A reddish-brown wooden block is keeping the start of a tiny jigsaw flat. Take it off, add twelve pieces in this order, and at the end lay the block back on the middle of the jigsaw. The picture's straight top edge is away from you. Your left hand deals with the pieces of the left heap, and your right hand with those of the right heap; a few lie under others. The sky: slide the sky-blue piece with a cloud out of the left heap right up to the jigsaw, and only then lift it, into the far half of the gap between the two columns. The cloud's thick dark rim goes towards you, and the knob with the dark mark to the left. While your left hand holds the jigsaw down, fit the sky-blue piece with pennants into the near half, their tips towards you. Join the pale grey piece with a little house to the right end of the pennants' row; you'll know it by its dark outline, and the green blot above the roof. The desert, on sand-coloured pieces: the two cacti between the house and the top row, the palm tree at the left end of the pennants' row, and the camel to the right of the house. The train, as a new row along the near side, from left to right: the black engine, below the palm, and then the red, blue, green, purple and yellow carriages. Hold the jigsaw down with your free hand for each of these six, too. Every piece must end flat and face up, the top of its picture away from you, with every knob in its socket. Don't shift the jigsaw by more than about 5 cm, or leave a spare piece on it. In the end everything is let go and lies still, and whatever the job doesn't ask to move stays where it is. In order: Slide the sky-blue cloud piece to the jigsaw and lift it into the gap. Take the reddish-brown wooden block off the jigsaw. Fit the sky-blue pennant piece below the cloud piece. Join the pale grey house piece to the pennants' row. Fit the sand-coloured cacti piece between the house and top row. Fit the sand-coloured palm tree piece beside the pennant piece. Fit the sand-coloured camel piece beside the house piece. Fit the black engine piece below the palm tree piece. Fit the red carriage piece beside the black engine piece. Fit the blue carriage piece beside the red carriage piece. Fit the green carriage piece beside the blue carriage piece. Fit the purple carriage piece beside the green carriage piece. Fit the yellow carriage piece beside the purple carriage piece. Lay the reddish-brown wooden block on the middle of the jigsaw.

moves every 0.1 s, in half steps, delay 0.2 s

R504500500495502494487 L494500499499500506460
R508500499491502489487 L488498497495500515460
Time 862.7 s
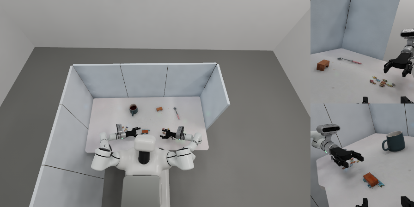C560 R521838362412539527538525589062e561784305 L475837366594522527532477408062e415783309

R521506494479506472492 L465500489491500531471
R536510494470510457500 L442502484488500545490
R546510493469512453500 L420504484489500551500
R554512493469514453500e505500493 L408508481487502554500e455494470
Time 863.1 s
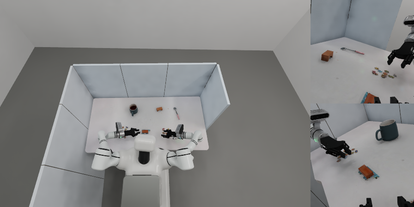C560 R526839362423560524548530582050e558785303 L467837365586543525538478410021e416785301

R560514496471516451500e518498498 L398512484487502556500e436486484
R570518497475518448500 L386514489488500557500
R568518495475518446500 L390518485486500558500
R562516498477518446500 L394520484487502556500
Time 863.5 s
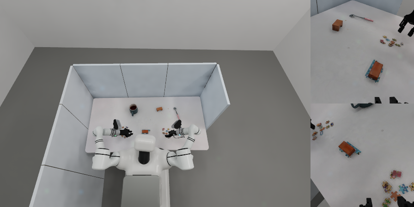C560 R539843360452587514569527568050e557785304 L448839361563575518545483412021e410784297

R554514501479518448500e509490527 L394522484485502556500
R546514501481520450500e511488531 L394522486485502556500e467480529
R536508502490512463500 L407518491487502554500e475482533
R518500502496506478500 L413516493487500554500
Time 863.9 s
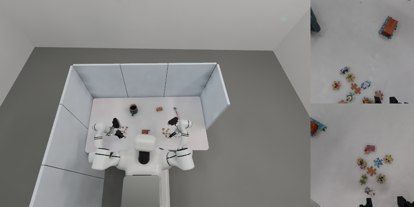C560 R550847359490600502585507552050e557783309 L427844357529595507549492413021e404782301

R504500500497504490500 L445508497492502537500
Re527492505 L472502501494502521500
Re530492503 L488500499497500510500
R508500501 L496498500
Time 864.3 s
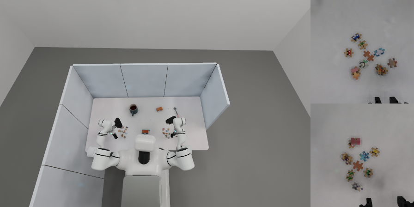C560 R551847360500600500587500550050e557782311 L415847356502600500550499413021e402779306

R504500500
hold
hold
hold
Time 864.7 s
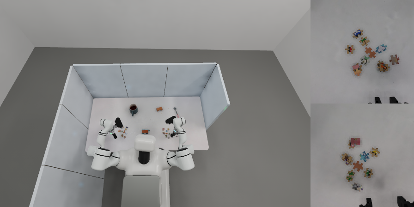C560 R552846360501600500587499550050e560782312 L414847356500600500550500413021e402779307

hold
hold
hold
R502500500500486500500 L500500500500486500500
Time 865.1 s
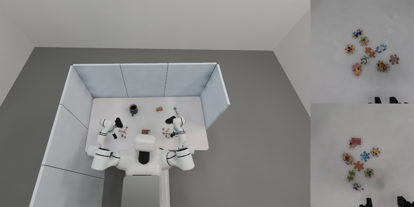C560 R552846360500600500587500550050e560781312 L414847356500600500550500413021e403780307

R500500500500472500500 L500500500500472500500
R502500502500436500500 L500500502500436500500
R502500502500404500500e565474508 L502500502500404500500
R506500501500398500500e569470509 L506502499500398498500e526510499
R512498503500398500500 L508502497500398498500e520508500
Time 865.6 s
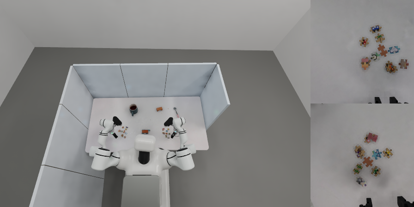C560 R551847359500600500545500589050e567779313 L414846356500600500589500455021e407781307

R508498503500430500500 L500500500500430500500
R505498506502460500500 L504500500500462500500
R500498504502482500500 L504500502500484498500
Le488496499
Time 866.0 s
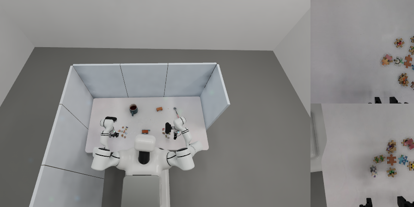C560 R552847359500600499501501600050e574775314 L414847356500600500600500499021e410782307

Le486496499
L494500503
L496500500
hold
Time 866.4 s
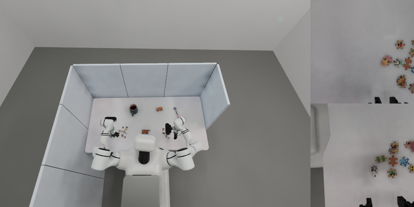C560 R552847360500600500500500600050e575775314 L415847356501600500600499500021e411782307

hold
R494498503 L508500503500486502500
R486494505 L519498506500472502500
R451488513 L566504516500440498500
R421484518 L603510524502410498500e571506525
R392484527 L627520528502406498500e583502524
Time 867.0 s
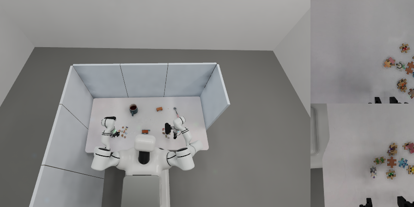C560 R547845361500600500501500600050e570775318 L421847358499600500593501537021e418783310

R380484530 L620524530500408498500
R372488531 L586516518500436498500
R372494531 L547506511502468500500
R372500531e417464554 L517502504500486500500
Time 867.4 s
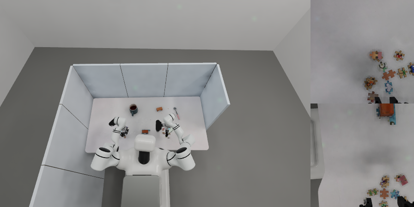C560 R527843366500600499501501600050e558773327 L440851363500600500559500581021e427783314

R370502531e415452553 L508500501
R386502529 Le471494509
R398502524 Le465494510
R433500513 L494500503
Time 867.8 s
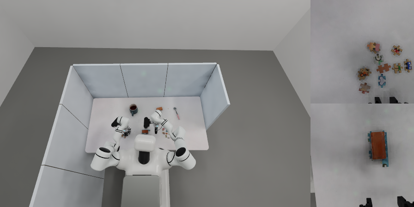C560 R503844372500600500501500600050e542766336 L443851363500600500554500584021e427782315

R460498506
R486500501e495482511 L506502495
R492498499e503488510 Le477494506
R500498504 Le477494506
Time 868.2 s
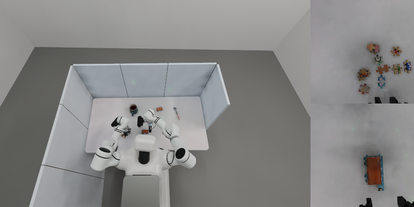C560 R494844374500600500500500600050e533761339 L442851363500600500554500584021e424782316

L494498503
hold
hold
hold
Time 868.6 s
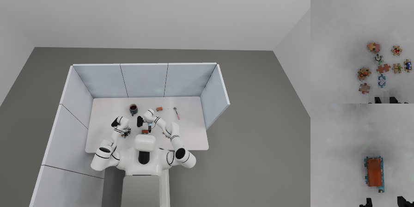C560 R494844374500600500500500600050e533760340 L442851363500600500554500584021e422781317

hold
hold
hold
hold
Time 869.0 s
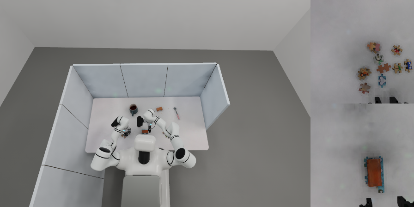C560 R494844374500600500500500600050e533760340 L442851363500600500554500584021e422781317

L491504507
L483506512
L472510517
L468512521e458482518
L472512517e453480517
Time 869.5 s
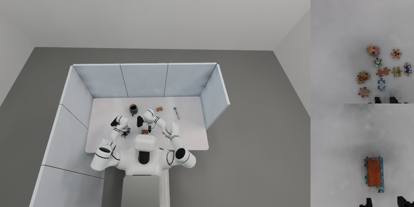C560 R494844374500600500500500600050e533760340 L439852365500600500554500584021e420780318

L473508515
L484508506
L496508500
L500506498
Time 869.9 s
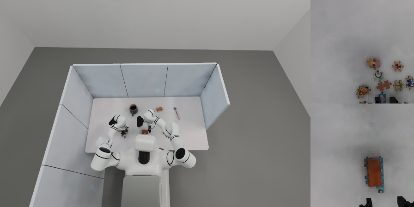C560 R494844374500600500500500600050e533760340 L435854368500600500554500584021e414778320

L500506496e482492504
L500506496e480490506
L494500503
L496500500
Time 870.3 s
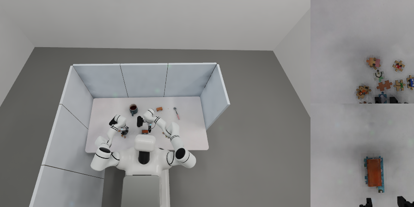C560 R494844374500600500500500600050e533760340 L436855368500600500554500584021e413777321

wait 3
L500502498
L500504500
L500506500
L500504500
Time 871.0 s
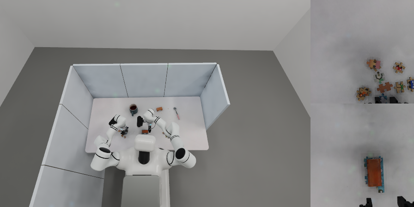C560 R494844374500600500500500600050e533760340 L435856368500600500554500584021e412776321

L502504500
L502506500e488494503
L502506498e486492503
L496502504
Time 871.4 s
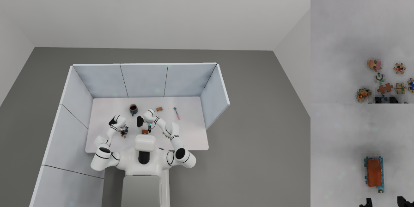C560 R494844374500600500500500600050e533760340 L436857367500600500554500584021e412776321

L496502504
hold
L500502502
L500504500
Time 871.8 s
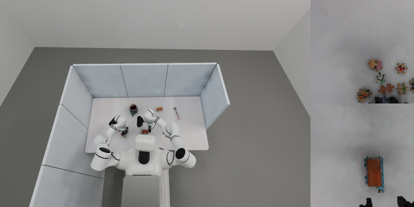C560 R494844374500600500500500600050e533760340 L435857368500600500554500584021e411776322

L500500500
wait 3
R489506495
R479514492500498500500
R465524487500494500500 L500502500
R458530486500494500500
R465530487e468484499 L500504500500500500495
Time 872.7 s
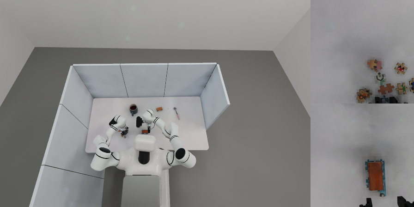C560 R490847373500600500499500600050e530760339 L435857368500600500554500584020e411775322

R475526490500496500500e474484501 L500506500500500500495
R486520497 L500506500e490494505
R494518497 L500504500e491492507
R497514494 L500504500
